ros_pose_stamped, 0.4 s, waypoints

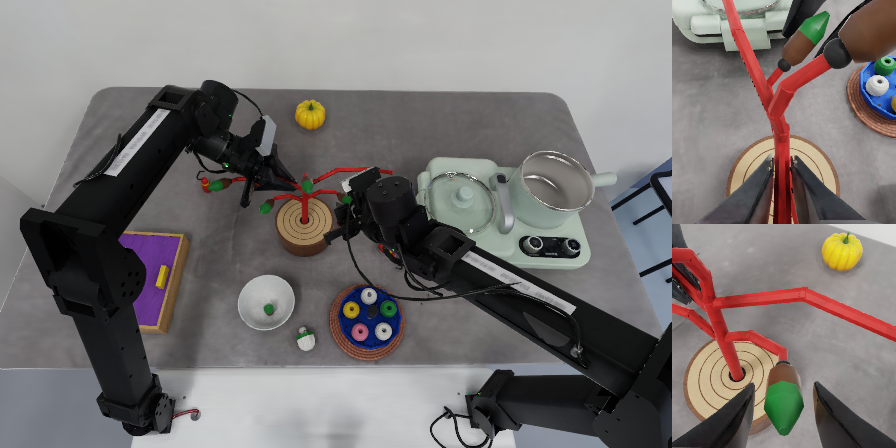R 348 -43 192, 69 42 -59, 52 -85 0, 34. L 385 66 197, -8 -76 -64, -99 11 0, 8. Camera 0 6 770, 46 -4 -89, -1 -100 4
right_pose: {position: {x: 0.3485, y: -0.0434, z: 0.1919}, orientation: {x: -0.859, y: -0.243, z: -0.436, w: 0.120}}
right_gripper: {position: 0.0342}
left_pose: {position: {x: 0.3853, y: 0.0664, z: 0.1970}, orientation: {x: 0.605, y: -0.674, z: 0.283, w: 0.315}}
left_gripper: {position: 0.0077}

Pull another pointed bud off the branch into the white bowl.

right_pose: {position: {x: 0.3502, y: -0.0434, z: 0.1976}, orientation: {x: -0.854, y: -0.242, z: -0.445, w: 0.122}}
right_gripper: {position: 0.0339}
left_pose: {position: {x: 0.3856, y: 0.0681, z: 0.1901}, orientation: {x: 0.613, y: -0.677, z: 0.271, w: 0.305}}
left_gripper: {position: 0.0000}
